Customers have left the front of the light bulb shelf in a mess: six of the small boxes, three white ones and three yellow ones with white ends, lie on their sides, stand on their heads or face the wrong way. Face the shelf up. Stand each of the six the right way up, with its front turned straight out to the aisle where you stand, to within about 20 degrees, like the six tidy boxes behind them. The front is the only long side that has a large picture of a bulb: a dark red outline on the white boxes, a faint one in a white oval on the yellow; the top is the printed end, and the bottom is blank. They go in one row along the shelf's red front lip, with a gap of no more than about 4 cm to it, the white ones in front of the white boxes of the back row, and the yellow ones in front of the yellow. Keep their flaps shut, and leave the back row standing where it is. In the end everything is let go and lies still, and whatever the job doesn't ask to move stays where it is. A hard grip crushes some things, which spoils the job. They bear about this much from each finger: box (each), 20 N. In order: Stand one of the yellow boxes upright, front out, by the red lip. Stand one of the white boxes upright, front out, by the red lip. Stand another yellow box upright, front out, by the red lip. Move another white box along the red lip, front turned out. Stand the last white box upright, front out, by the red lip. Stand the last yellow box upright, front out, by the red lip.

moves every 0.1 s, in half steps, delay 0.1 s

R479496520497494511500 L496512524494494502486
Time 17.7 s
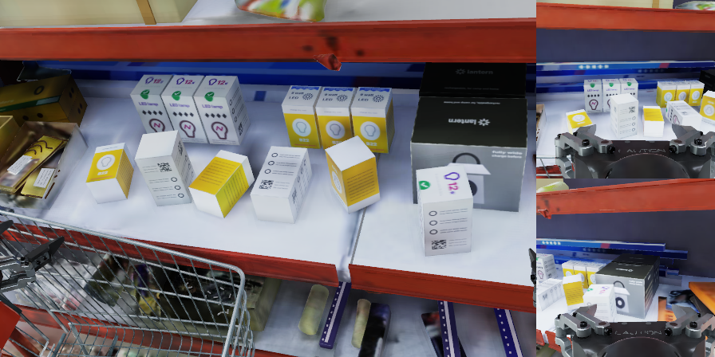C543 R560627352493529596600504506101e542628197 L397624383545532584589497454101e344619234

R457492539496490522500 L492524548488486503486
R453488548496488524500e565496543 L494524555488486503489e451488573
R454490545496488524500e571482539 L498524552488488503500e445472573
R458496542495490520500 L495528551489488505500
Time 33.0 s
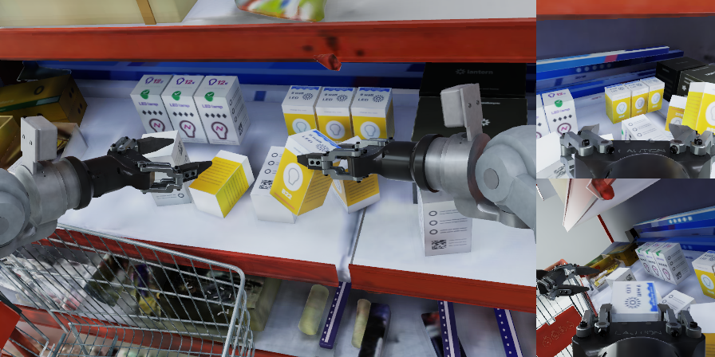C543 R488635406420527553559543568054e580607281 L445628416563545563572496431094e332603305

R497522490514482475500 L464512512481470507500e506494521
R494522491515482477500 L462512514481468507500e507488527
R490520492515480479500 L460518513480470510500
R488526495513480478500 L464518512480470510500
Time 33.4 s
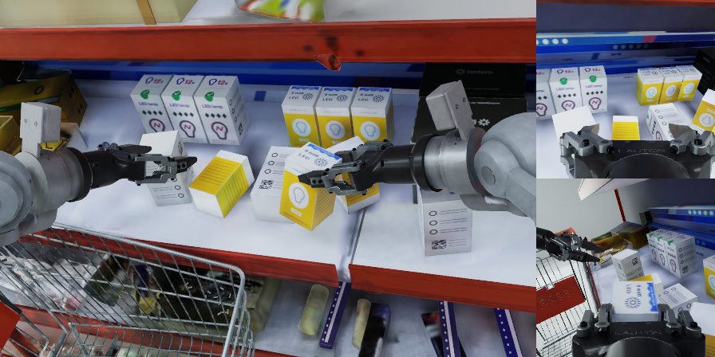C543 R487639404418536545555525580054e581602285 L436631419545557569586492450094e334603309

R487526497513482478500 L461516517482468509500
R485528500513482480500 L462516519482468509500e525490545
R484532500513482480500 L461520517480468511500e524480550
R486534504510486485500 L460522519483472513500
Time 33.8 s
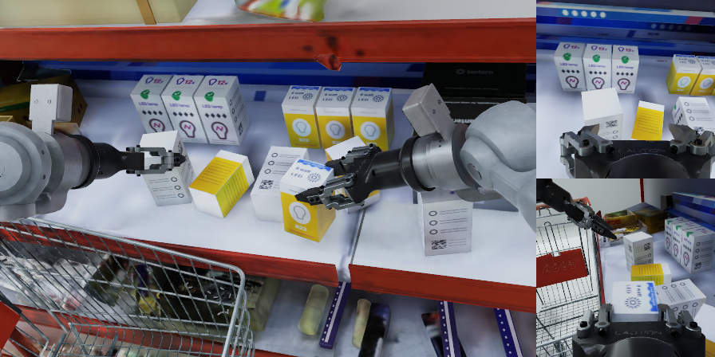C543 R484646404419546537545507589054e579600290 L427635421521571567597494476094e340605318

R488530503508490490500 L470524518486476510500
R495528503504492491500 L472522518488480507500
R497520503503496495500 L486520516493488504500e505470526
R499512504 L490516515497494503500e494460518
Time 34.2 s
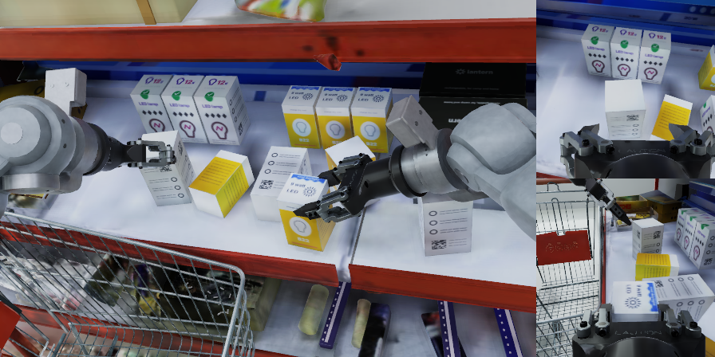C543 R482651404420549534540501592054e577600293 L423639425509577563599496490094e345604325

R501514502 L487518512497496503500
R500514500 L490516511
R498514501 L494514510499496502500e499474513
R498514501 L494514510e498466515
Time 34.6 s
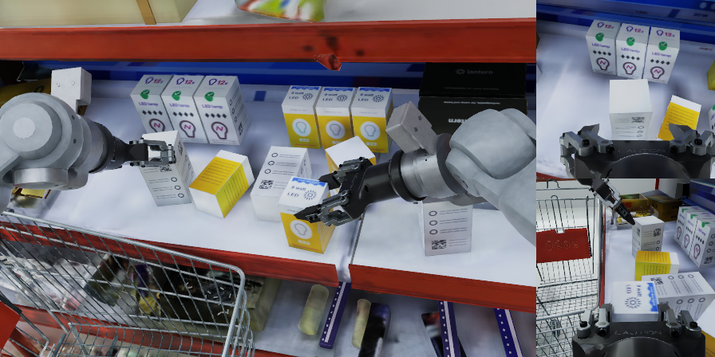C543 R483653404420549534540501592054e577601293 L422641427507578563600498492094e345600328

R498514501 L490514509497496503500
R501508502 L491510506
R501504502 L497504503e499490504
L496502501e496490501
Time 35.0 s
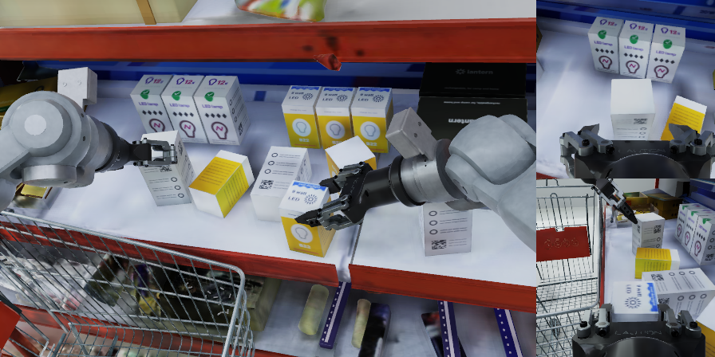C543 R483655404420549534540501592054e576601294 L421643428505579562600498494094e345596329

L494502502
hold
hold
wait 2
R500500500500498500518 L498526517500498500495
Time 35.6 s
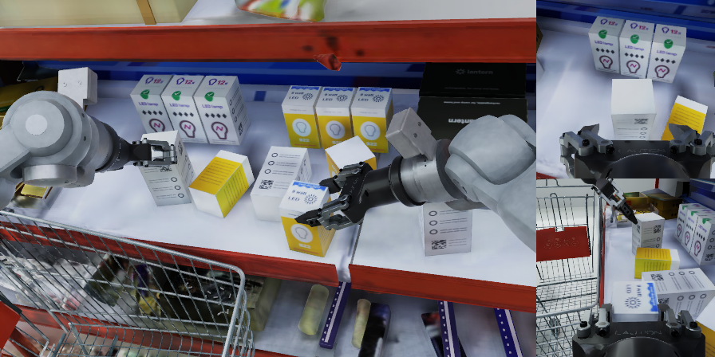C543 R483655404420549534540501592054e576602294 L421643428505579562600499494094e345596330

R502500499500498500518 L499550533500498500495
R502498499500500500514 L499558533498498501491
R519486493 L498554538500498500491e517498516
R537476484 L501554543500498500491e520496521
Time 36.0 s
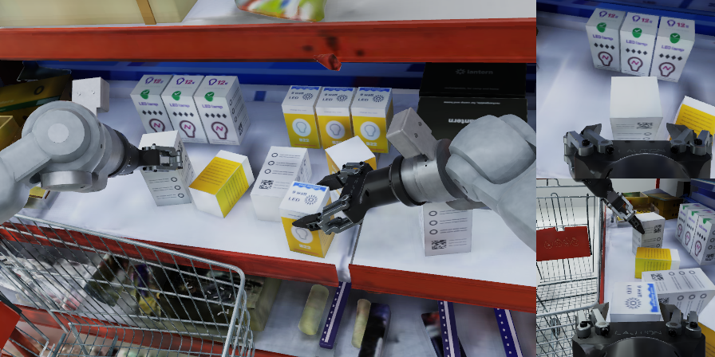C543 R483655403420549534539501592071e577601292 L421653435505578562600498495085e348598332

R545468482 L497542534499498502491
R540464481504500499500 L498526523500498500491
R510458491515502502500 L499510513502500499491
R482452501526504505500 L501506502500500500491e500482506
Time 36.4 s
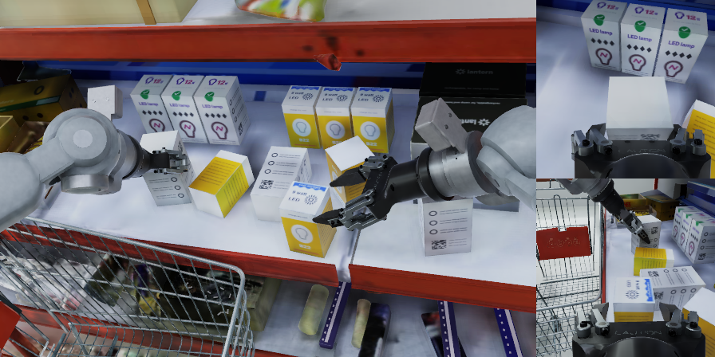C543 R492648402421548538541496591071e581598287 L421659440504578562600498495074e350597334

R455464504527504507500 L502502499500500500491e498476509
R450474507526504505500 L499498502501500502491
R445478511526502505500e486536495 L498502501500500500491
R443478511526502505500e484540500 L500500500500500500491
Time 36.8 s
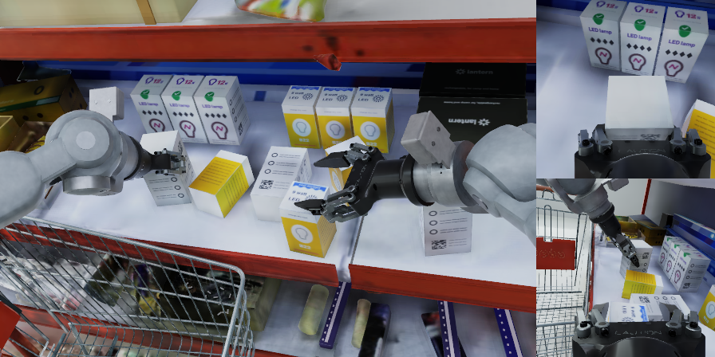C543 R483641405421536549545480587071e581601284 L421659440504579562600498495062e350595335

R448480514524504506500 L500500500500500500491
R455484510522502504500 L498500501500500500491e498478507
R465488507516502504500 L498500501500500500495e498476507
R474492505511502503500 L498488501500500500495
